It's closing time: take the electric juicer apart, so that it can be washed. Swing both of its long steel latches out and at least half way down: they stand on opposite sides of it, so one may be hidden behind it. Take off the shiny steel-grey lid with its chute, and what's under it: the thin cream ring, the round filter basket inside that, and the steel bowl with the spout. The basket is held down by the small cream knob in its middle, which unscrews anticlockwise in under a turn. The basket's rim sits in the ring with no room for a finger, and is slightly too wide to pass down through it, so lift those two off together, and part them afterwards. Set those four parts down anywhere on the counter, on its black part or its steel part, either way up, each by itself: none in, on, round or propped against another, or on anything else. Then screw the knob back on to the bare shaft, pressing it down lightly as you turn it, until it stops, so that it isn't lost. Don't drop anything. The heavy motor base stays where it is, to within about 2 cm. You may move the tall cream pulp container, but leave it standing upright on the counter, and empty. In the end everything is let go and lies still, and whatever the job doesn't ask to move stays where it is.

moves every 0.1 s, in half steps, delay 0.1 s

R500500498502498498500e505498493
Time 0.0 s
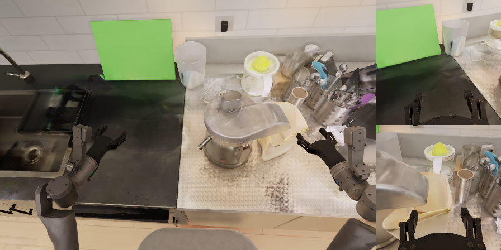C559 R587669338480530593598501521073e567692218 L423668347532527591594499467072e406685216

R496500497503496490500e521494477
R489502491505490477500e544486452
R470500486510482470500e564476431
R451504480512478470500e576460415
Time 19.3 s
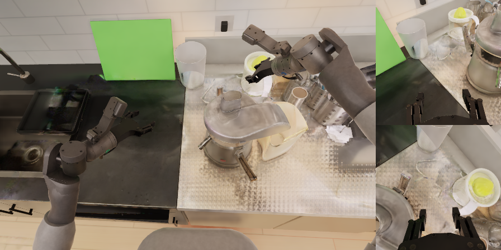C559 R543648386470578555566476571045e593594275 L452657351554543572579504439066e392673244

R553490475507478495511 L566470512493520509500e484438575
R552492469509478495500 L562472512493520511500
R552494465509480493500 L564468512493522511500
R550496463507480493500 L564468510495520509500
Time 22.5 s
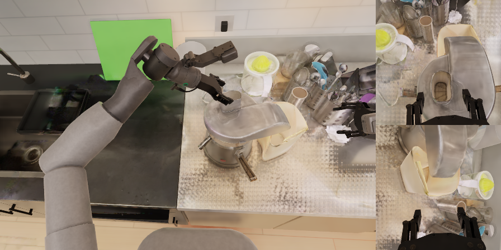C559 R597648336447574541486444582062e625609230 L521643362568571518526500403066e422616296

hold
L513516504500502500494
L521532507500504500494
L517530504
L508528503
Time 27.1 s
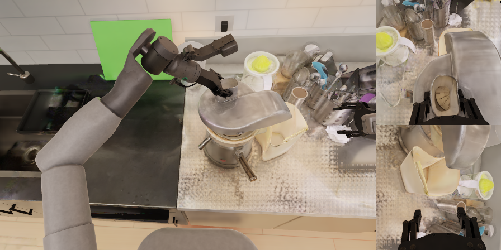C559 R597648335447574541486444582062e625609230 L519639364568571519527500404044e422612295

L452490500500494500490
L439498498500492500490
L420498506502488500490
L446502505500492500490
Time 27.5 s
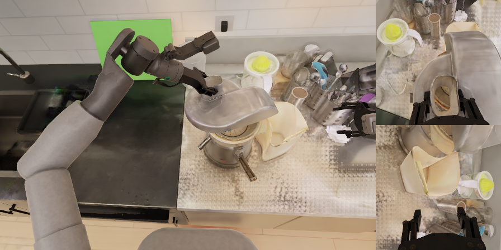C559 R597648335447574541486444582062e625609230 L507636364567570524533500405044e413611292

L450506501498492500490e461492479
L439508498500490500490e454492472
L416506507503486504490
L442504506500492502490
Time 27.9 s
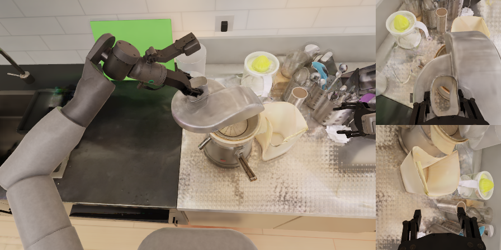C559 R597648335447574541486444582062e625609230 L495636364566570528539500408044e404611288

L448504501500494500490
L436504500500490500490
L418506505500486502490
L446504503500492502490
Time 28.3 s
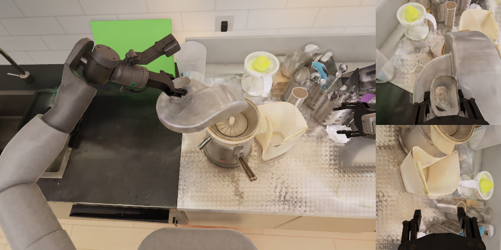C559 R597648335447574541486444582062e625609230 L483637364564570532544500410044e397612282

L450506501500492502490
L437506500500490500490
L420508504500488500490e461498461
L446506503500492500490e474492471
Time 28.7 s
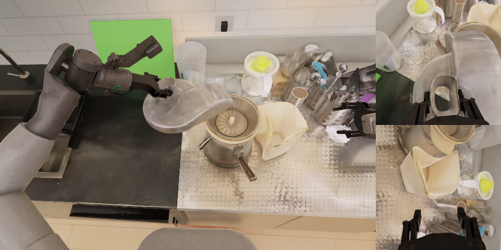C559 R597648335447574541486444582062e625609230 L471637365562570536550501413044e391613277

L450510501500492502490
L439516500502490502490
L424520502500488500490
L426530504500488500490
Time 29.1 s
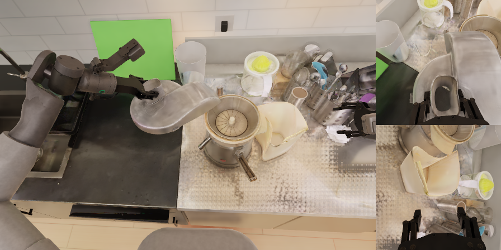C559 R597648335447574541486444582062e625609230 L460638365560570540555501416044e385613271

L432540501500490500490
L437540500498490502490
L442546502498490502490
L446552501500492500490
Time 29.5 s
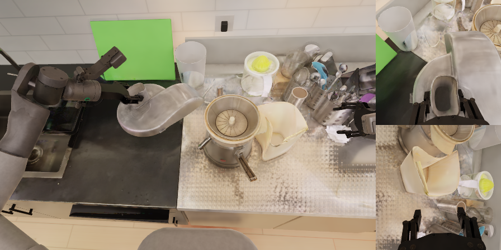C559 R597648335447574541486444582062e625609230 L447644365557569545561502420044e380615265

L445556499498492500490
L449560499498492502490
L456564500498492502490
L457570498498492502490
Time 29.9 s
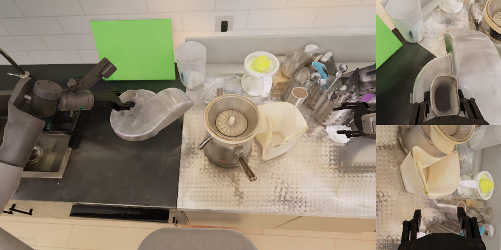C559 R597648335447574541486444582062e625609230 L437653366555569548565502424044e377619259

L461572497498492500490
L467576496498494500490
L467578496498494500490
L477556495
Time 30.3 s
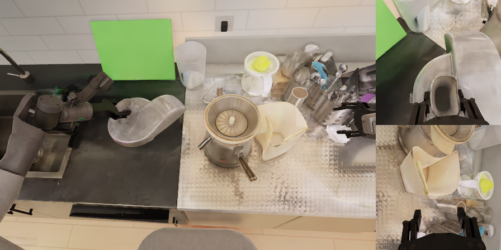C559 R597648335447574541486444582062e625609230 L430666366552569551568502427044e375622256

L477556497
L474564499498496500490
L463580497496492503490
L473558495498494500490
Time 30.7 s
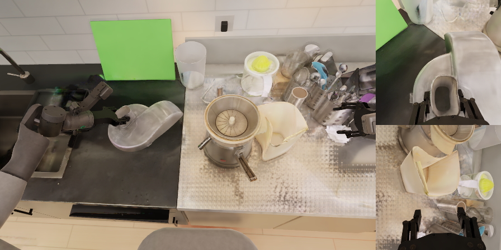C559 R597648335447574541486444582062e625609230 L426675366552568551569502428044e375624254

L481556494
L479564497498496500490
L473572495496494503490
L483566496e502524500
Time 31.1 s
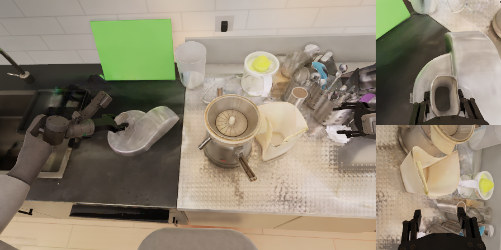C559 R597648335447574541486444582062e625609230 L421686366550568553572502430044e374626254

L494556497e502524502
L496548497
L496534497
L496528497
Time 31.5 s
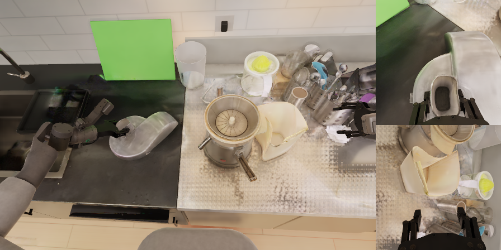C559 R597648335447574541486444582062e625609230 L419697366549569553572501431044e375629254

L499528496
L499526496
L499524496
L500522498
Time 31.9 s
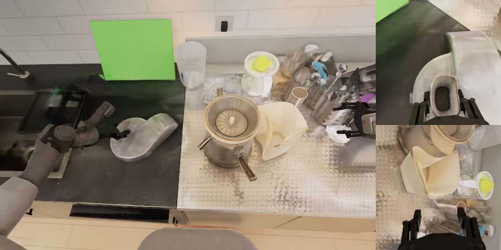C559 R597648335447574541486444582062e625609230 L419701366549569553572502431044e375630255

L499524496
L499522496
L499518496
L500512498
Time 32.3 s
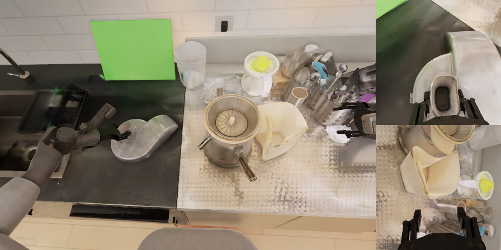C559 R597648335447574541486444582062e625609230 L419704366549569553572502431044e376631255

L502506498
L501506496
L501506496
L499506496
L499506496
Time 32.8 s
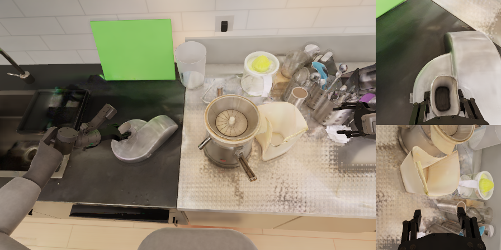C559 R597648335447574541486444582062e625609230 L419704366549569553572502431044e376631256

hold
hold
L500502498500500500523
L500502498500498500523
L498504498500498500520
